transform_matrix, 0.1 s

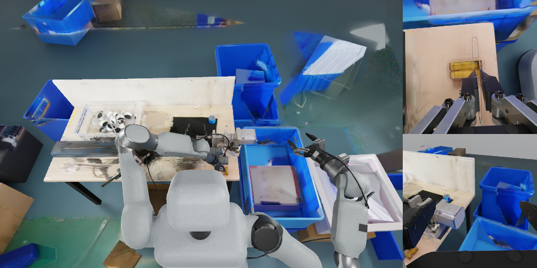R 417 -446 388, 88 39 -26, 40 -92 -2, 100. L 407 -128 48, 0 -43 -90, -100 0 0, 5. Camera -157 -23 1263, 56 2 -83, 0 -100 -3
right matrix: 0.247 0.396 0.884 0.417 0.090 -0.918 0.386 -0.446 0.965 -0.016 -0.263 0.388; gripper: 0.100
left matrix: -0.002 -1.000 0.003 0.407 -0.901 0.001 -0.434 -0.128 0.434 -0.003 -0.901 0.048; gripper: 0.005

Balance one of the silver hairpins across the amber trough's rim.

left matrix: 0.001 -1.000 0.005 0.406 -0.901 -0.003 -0.434 -0.140 0.434 -0.004 -0.901 0.043; gripper: 0.003
